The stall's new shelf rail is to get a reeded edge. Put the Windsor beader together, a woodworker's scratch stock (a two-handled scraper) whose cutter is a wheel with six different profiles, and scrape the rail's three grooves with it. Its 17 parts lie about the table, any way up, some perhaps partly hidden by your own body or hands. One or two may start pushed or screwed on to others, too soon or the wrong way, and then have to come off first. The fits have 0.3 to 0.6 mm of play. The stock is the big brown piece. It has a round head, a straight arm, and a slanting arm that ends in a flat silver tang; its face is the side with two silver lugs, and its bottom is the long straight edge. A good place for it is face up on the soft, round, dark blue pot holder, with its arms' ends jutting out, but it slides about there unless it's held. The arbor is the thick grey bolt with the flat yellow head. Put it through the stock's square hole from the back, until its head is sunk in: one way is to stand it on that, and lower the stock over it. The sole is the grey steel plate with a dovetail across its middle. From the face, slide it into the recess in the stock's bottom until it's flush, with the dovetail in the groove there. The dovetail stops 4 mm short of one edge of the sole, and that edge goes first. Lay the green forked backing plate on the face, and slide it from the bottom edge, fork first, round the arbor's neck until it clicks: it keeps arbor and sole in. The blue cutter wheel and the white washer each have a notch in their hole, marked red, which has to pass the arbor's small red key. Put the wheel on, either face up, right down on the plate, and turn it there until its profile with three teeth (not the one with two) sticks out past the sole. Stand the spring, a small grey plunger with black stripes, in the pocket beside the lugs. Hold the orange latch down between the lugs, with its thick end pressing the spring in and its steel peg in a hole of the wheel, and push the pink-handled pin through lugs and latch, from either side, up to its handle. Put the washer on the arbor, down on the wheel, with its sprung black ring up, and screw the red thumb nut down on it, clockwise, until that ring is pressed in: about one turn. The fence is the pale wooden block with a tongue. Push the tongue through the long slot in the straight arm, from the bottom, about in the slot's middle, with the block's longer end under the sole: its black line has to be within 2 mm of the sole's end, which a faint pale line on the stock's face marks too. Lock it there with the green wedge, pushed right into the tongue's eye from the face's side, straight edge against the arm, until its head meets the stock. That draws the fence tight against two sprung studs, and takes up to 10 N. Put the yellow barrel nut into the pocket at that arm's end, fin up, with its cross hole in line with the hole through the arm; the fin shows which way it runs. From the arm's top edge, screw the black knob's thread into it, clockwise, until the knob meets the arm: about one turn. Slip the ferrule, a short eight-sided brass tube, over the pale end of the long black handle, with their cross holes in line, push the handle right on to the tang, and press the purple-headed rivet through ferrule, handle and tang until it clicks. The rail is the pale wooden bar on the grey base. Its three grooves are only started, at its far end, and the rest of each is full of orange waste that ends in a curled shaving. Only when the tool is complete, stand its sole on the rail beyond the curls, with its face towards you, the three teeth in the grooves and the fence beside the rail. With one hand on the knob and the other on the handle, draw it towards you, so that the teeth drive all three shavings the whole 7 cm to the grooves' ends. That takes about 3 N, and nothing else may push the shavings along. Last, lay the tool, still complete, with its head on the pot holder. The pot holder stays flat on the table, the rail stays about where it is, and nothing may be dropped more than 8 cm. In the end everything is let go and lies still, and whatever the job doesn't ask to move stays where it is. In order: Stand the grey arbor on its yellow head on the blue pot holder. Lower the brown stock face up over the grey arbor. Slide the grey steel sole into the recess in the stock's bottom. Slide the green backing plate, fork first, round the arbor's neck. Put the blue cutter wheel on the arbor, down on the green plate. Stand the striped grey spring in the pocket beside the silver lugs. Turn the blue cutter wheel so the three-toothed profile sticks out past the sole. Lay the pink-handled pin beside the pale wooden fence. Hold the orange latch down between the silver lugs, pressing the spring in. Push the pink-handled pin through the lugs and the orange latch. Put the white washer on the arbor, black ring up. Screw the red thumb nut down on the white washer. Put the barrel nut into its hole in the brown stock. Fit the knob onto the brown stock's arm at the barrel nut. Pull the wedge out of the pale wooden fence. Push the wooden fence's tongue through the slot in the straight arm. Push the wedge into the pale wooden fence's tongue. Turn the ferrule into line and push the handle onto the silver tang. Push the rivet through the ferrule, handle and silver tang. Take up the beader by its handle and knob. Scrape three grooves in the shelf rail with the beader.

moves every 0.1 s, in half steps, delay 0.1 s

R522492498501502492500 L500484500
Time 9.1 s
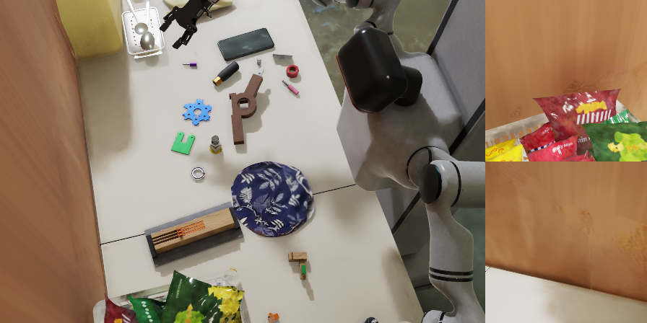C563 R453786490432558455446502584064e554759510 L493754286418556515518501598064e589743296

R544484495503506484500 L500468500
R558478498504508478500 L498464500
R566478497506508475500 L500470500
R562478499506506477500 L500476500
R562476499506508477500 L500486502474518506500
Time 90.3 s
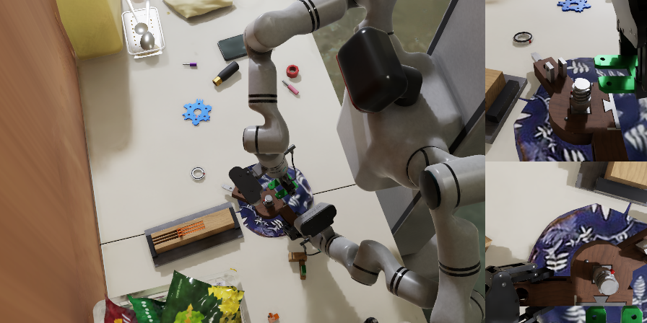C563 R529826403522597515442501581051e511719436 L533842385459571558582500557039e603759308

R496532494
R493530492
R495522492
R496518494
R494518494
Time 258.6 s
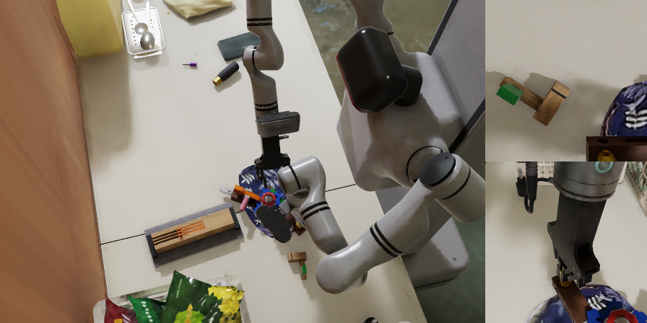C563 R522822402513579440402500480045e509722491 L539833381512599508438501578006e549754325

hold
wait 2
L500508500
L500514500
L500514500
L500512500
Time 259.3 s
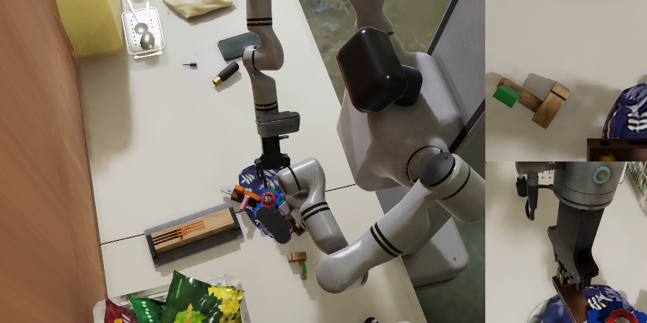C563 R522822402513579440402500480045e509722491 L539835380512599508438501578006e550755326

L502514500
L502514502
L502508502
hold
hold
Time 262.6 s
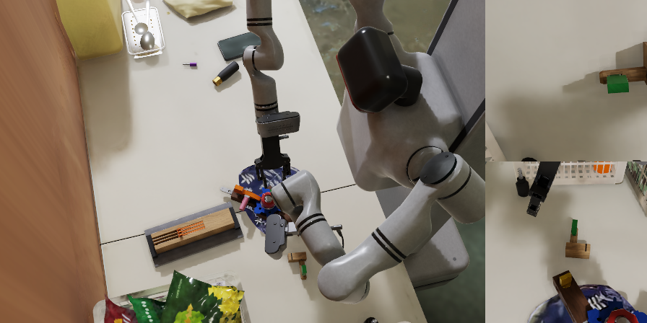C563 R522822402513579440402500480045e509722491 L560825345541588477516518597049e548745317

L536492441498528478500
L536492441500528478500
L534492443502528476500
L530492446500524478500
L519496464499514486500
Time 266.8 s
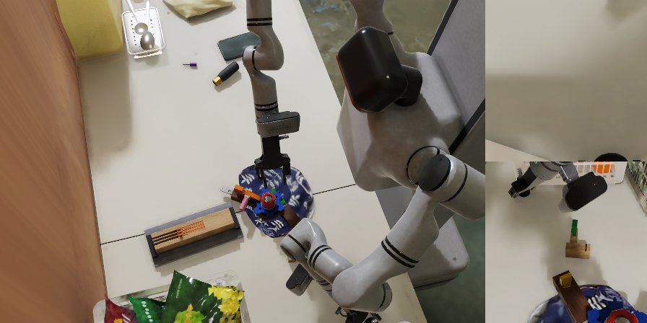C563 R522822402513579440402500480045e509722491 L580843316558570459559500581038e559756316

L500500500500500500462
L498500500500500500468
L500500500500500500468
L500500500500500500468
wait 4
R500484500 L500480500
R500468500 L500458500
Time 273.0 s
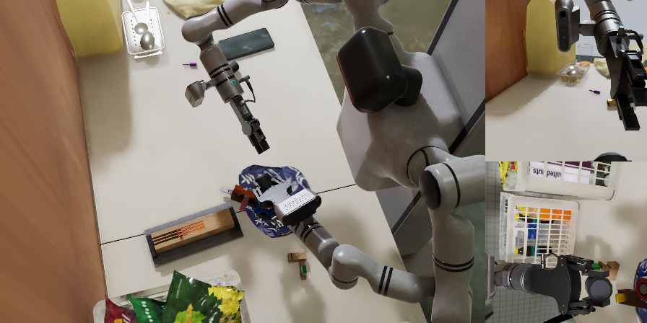C563 R513800413549538421481592533045e518745492 L512807398450538578585501553031e602765315

R488516443
R490518445
R495512458
R502510468
R504512474
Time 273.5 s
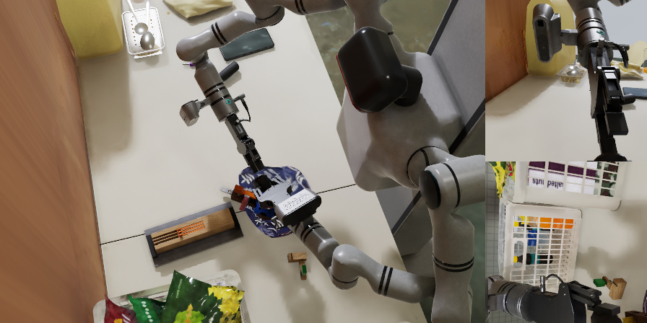C563 R511803401549538421480593532045e515748482 L512807398451538578585501553031e602765315

R505510484
R507510487
R507510485
R509510485
R505506492
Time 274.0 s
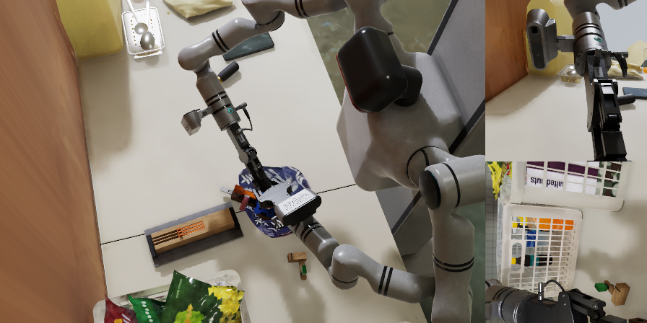C563 R512805396549538421480593532045e515749480 L512807398451538578585501553032e602765315

R508506493
R507508491
R507510491
R509508489
R508506493
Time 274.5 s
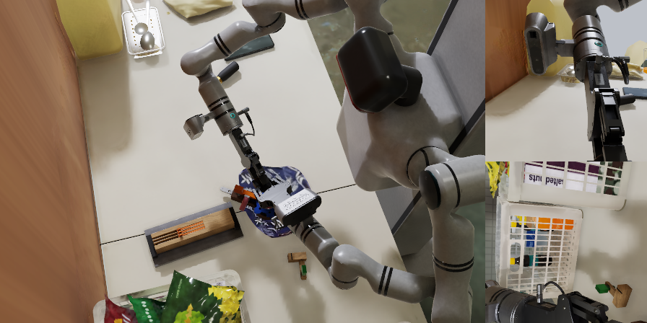C563 R514806394549538421480593532045e516750479 L512807398451538578585501553032e602765315

R504504500
R500504502
hold
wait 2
R500502502500500500460
R500502502500500500460
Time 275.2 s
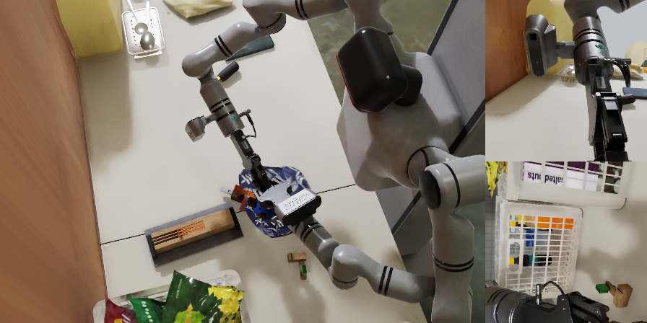C563 R514807394549538421480593532032e516750479 L512807398451538578585501553032e602765315

R500500500500500500468
R500500500500500500470
R500500500500500500470
R500500500500500500470
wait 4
L500500500500500500514
L500500500500500500508
L500500500500500500506
hold
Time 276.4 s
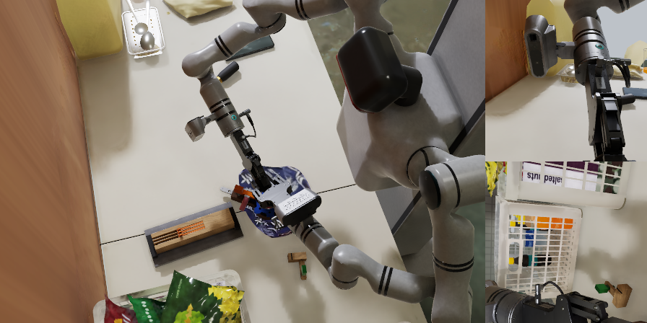C563 R514807394549538421480593532031e516750479 L512807398451538578585501553039e602765314

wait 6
L511492483
L522482466
L529484452498498496500
L532488450493498492500
L529506464481498485500
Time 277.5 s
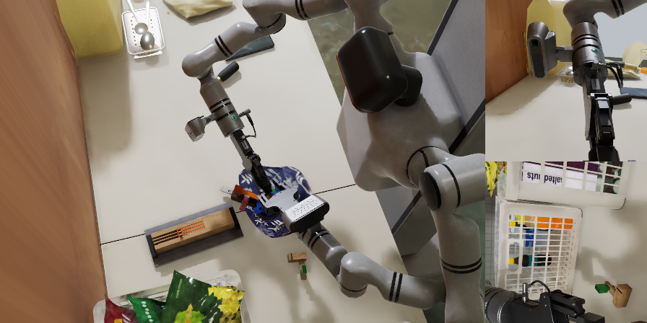C563 R514807394549538421480593532031e516750480 L517803390451540577585500553039e605760310

L526522478472498480500
R497498508506500506490 L523526484467502482507
R491498517511502511490 L519526485467502482507
R478498532520504521490 L519524487467502482505
R473498542526504524490 L521524486467502482500
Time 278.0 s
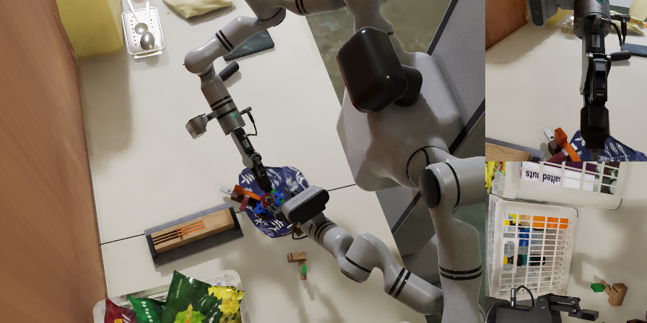C563 R514806396546547424475588540031e516746486 L524810386461568562583496556045e597753303

R469494544526504526490 L519522489467502482500
R469496546528504526490 L517522489469500482500
R469494544528504526490 L517520491469500482500
R467492543528504528490 L520520493469500482500
R469492542528502528490 L520520495471502482500
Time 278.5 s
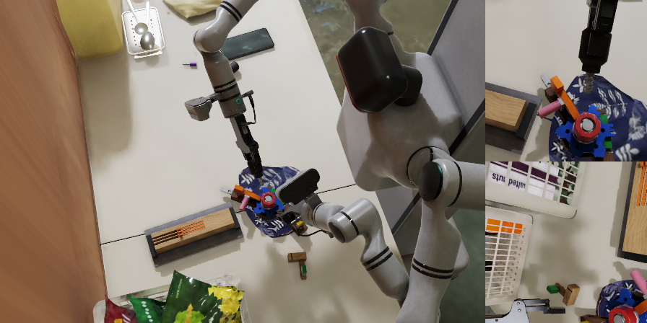C563 R508805406530572438460569561031e514730497 L530816382475589539581497559045e577756307

R469490542526502528490 L522520494470502480500
R471490538524502526490 L520520493471500482500
R474492532520502523490 L518516497475500486500e436508557
R480492524515500517490 L514512497481500487500e457508547
R485494517511500513490 L512510499485500489500
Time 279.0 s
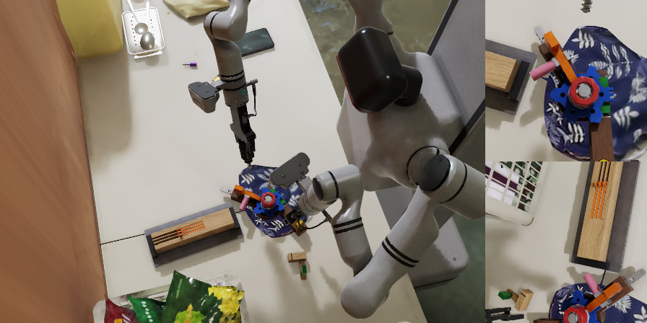C563 R503804415514587454451547573031e513716499 L535821380489598516580499560045e558757319

R487496511507500510490 L512510499485500489500
R489496511507500508490 L512510497485500491500
R491496509506502506490 L512510497487500491500
R494496504 L512510497487498491500
R496498502 L512508497485498491500
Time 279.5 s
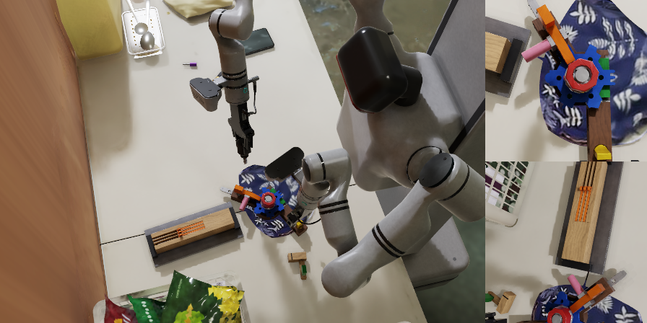C563 R501803417510590458450541576031e513711498 L538824378498600504579500561045e551757327

R496498500 L508506499492500495500
R496498500 L504502502
Le494492498
Le494492498
hold
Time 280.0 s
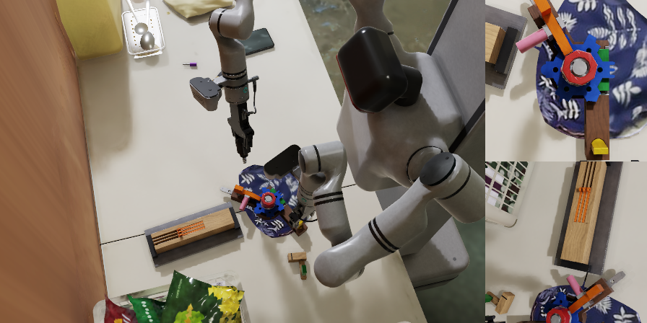C563 R501803417509590458449540576031e513711498 L539824379500600500579500561045e549757330

hold
hold
L489514511
L480530524
L475540536
L475542538
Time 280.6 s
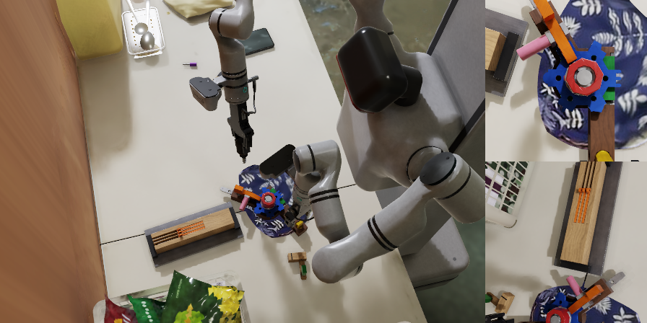C563 R501803417509590458449540576031e513711498 L535829382500600500579500562045e548757333

L482530529
L487526519
L489528515e487492513
L495518510e484486507
L496514504
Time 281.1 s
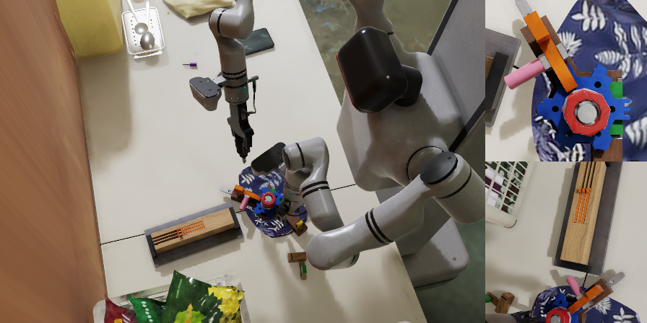C563 R501803417509590458449540576031e513711498 L532836387500600500579500561045e547758337

L496518500
L498518500
L500516502
L500516502e492494503
L500516502e490490503
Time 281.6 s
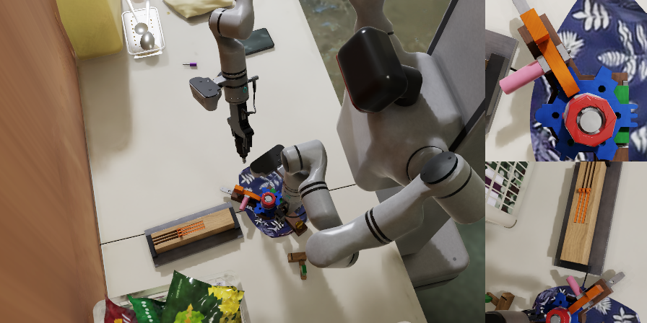C563 R501803417509590458449540576031e513711498 L532841387500600500579500561045e546758337

L498510500
L500508498
L500508500
L500506500
hold
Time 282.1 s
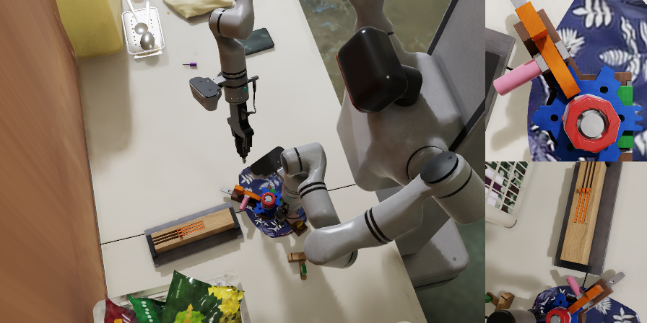C563 R501803417509590458449540576031e513711498 L532843387500600500579500562045e546757337

hold
hold
L500500500500500500460
L500500500498500500460
L500500500498500500466
L500500500500500500471
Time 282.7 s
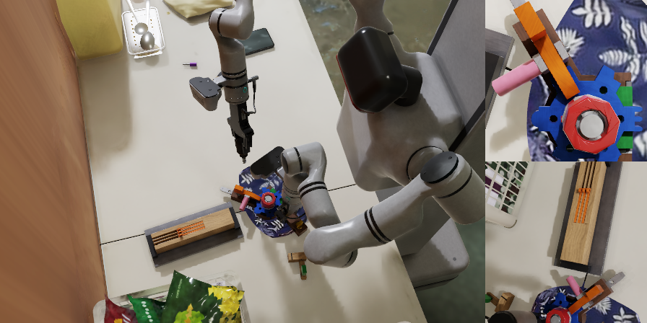C563 R501803417509590458449540576031e513711498 L532843387500600499579500561029e545757338

L500500500500500500471
L500500500500500500471
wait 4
R501502492498492502490 L500480500
R503506484494484502490 L500458500
R508510471490474503490 L494454502504508504490
R511514465490468503490 L490460499506516506490
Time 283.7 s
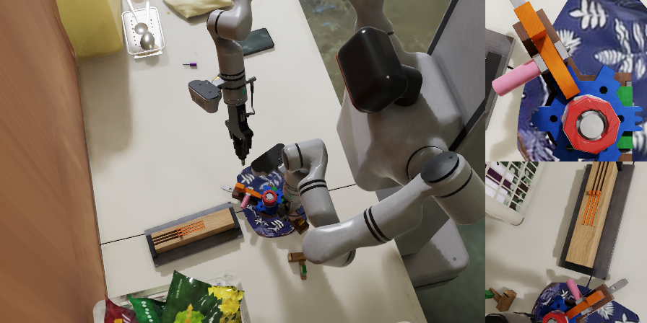C563 R500804415511589456439541568031e512714496 L532837388500600500580500559029e545755336

R513514461488466503490 L490476495511526509490
R513514461486466503490 L488490495515532513490
R513514461486468503490 L490498495515532513490
R513514461486468503490 L485498493513532513490
R513514461484468505490 L486496495513532515490
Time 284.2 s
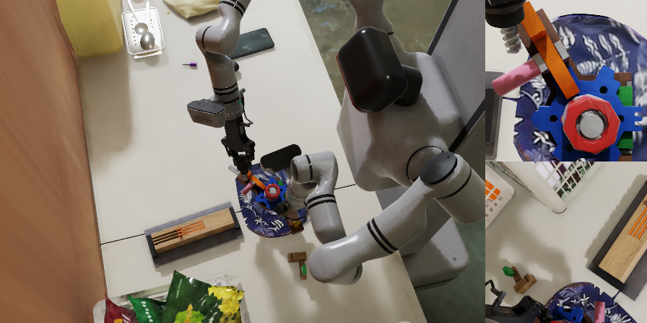C563 R501807405520585451419543540031e510723491 L530834387493599512594503534029e548752325

R513514461484470505490 L488496495513532517490
R513514461484470505490 L488496495511532517490
R513514461484470505490 L488496495511530517490
R515512461482470505490 L486496497511530519490
R515512459482470505490 L488496497509530519490
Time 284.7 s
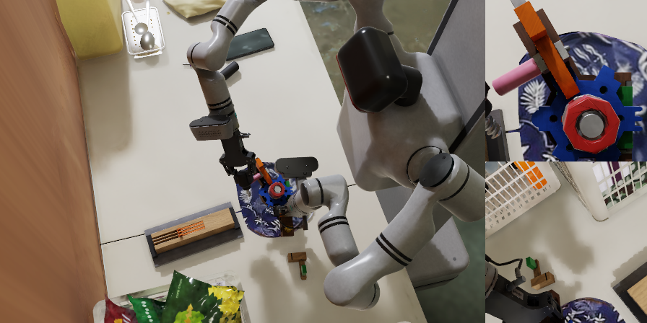C563 R503810396529579446408539509031e509732483 L528834385484595526599516504029e554749314

R513512461482472505490 L488496497509530519490
R515510463484474505490 L488494499512532521490
R518518467490484503490 L488494497510530523490
R522522466494490500490 L488494497508528523490
R515516479496494498490 L492494501505516514490
